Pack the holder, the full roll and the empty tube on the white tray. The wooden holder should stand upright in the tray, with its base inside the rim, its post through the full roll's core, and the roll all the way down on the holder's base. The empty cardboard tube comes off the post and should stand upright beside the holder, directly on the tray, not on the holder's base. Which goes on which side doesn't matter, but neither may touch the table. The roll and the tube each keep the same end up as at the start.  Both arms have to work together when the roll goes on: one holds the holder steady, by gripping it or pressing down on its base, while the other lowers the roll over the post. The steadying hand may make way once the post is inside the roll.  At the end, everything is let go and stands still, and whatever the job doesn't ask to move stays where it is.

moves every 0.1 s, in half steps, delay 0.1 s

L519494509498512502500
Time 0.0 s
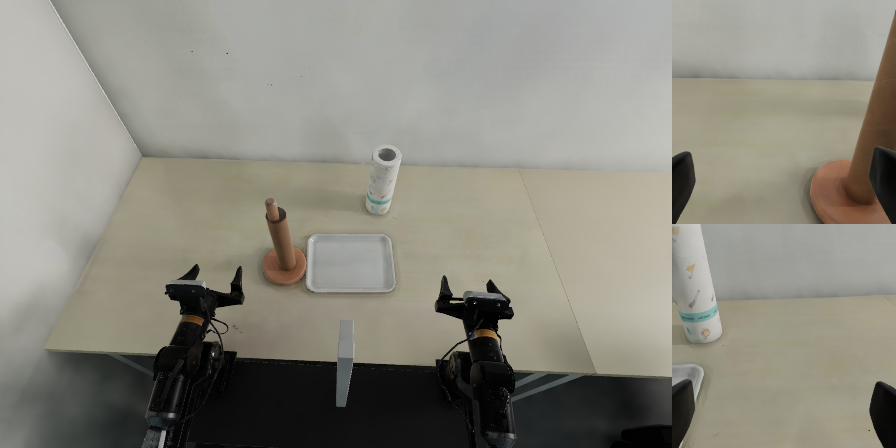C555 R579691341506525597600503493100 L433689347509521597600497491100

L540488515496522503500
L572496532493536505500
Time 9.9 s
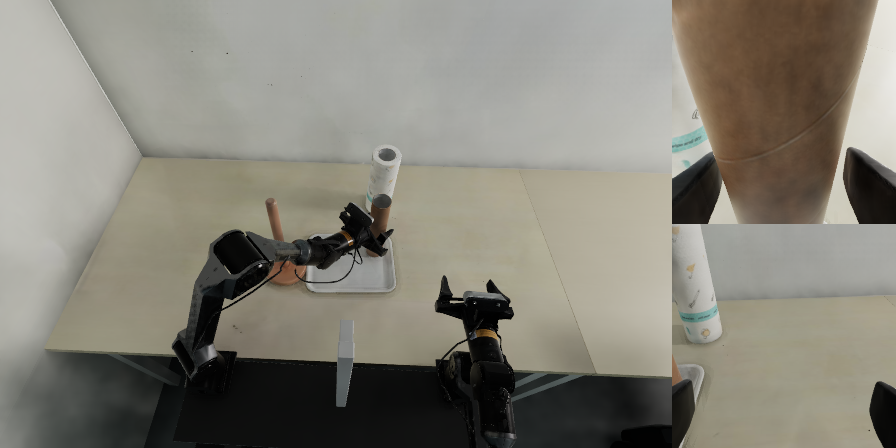C555 R579691341506525597600503493100 L535704390572533561565501424069

L473492478500500500515
R494492515500496500500 L456486464500500500507
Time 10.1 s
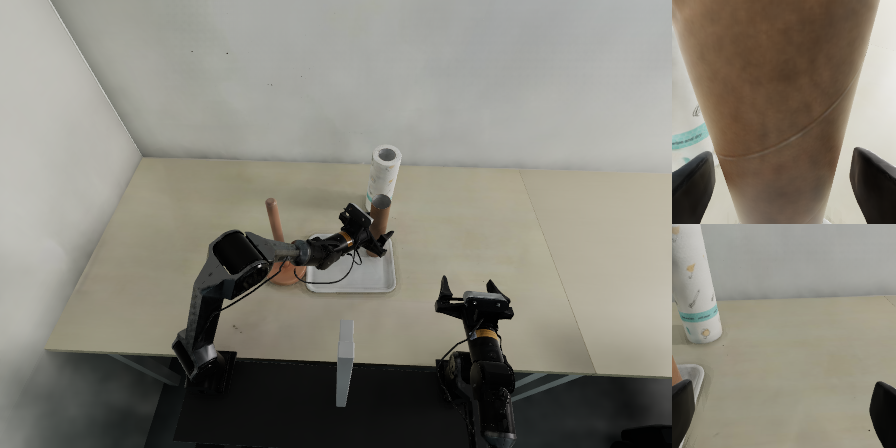C555 R579691341506525597600503493100 L534705389572533561565501424080

R490484533500492498500 L449480457
R483480554503488496500 L427476442
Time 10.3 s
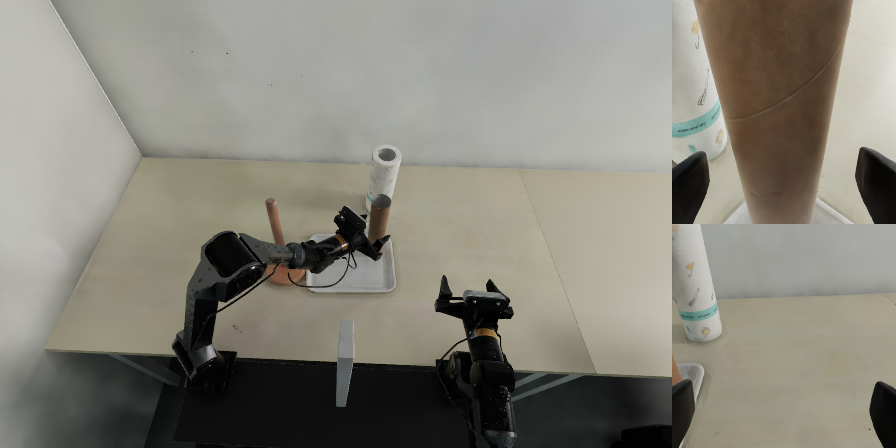C555 R579691342505526596600503494100 L530704385572534561565501424084

R477478568504486497500 L410474430
R474482573507486495500 L393482421500498498500
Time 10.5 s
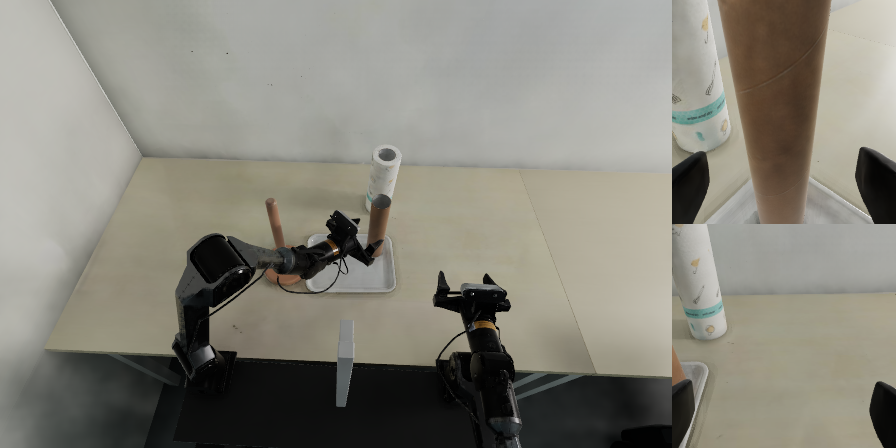C555 R577691346502528596600502497100 L524702380572534561565501424084

R474488575507486495500 L385488420500496500500
R476494574509484495500 L379496425500492500500
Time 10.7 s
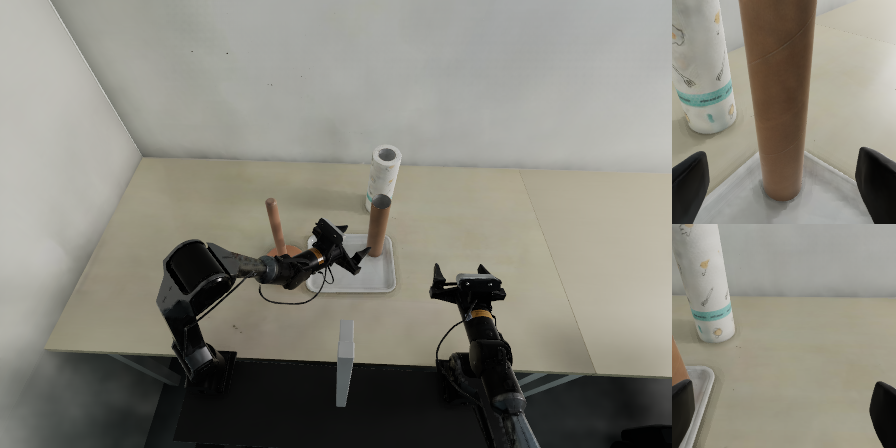C555 R575691352498529596600501501100 L514700373571534561565501424084

R476500572508482497500 L376500431500490500500
R464496586508466501500 L375504441500486500500
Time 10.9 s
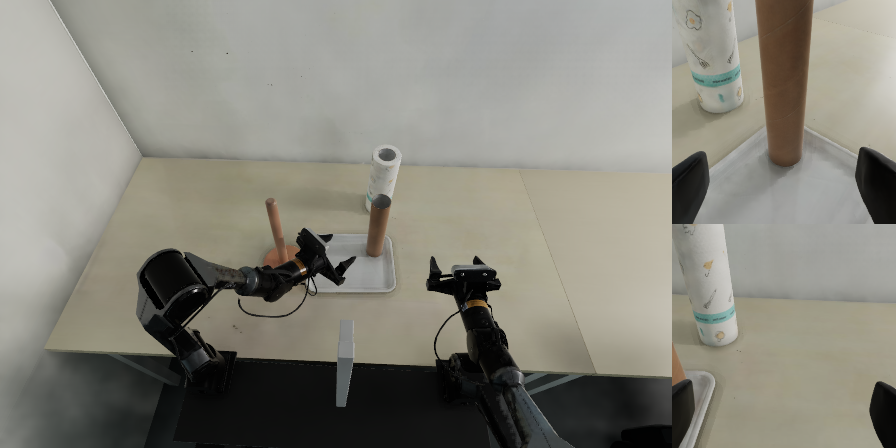C555 R575692356497529596600500503100 L507700367571534562565501424084

R452492603506454501500 L374506449498484502500
R441488625506444503500 L376508461498480502500
